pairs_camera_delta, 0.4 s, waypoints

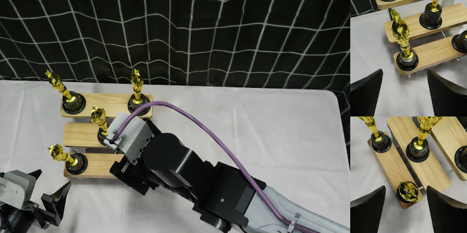R -84 77 658, -73 -24 64, 51 -81 29, 59. L -243 125 667, 34 -73 60, 93 34 -12, 63. Camera 815, 0 -34 -94

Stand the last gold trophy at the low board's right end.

R: position x=+8 y=+2 z=-9 rotation rx=+0.0 ry=+0.1 rz=+0.0 grip=+2 | L: position x=+0 y=+0 z=+0 rotation rx=-0.3 ry=+0.4 rz=+0.0 grip=+1
